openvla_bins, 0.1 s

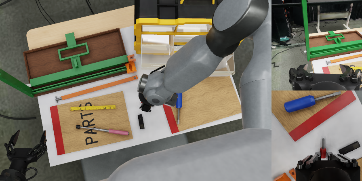R 35 50 1198, -10 17 98, -27 94 -20, 17. L -353 139 1021, 4 -67 74, 100 1 -4, 89. Camera 1197, 0 -21 -98

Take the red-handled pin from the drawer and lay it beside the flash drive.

128 128 128 128 128 128 0 128 128 128 128 128 128 255
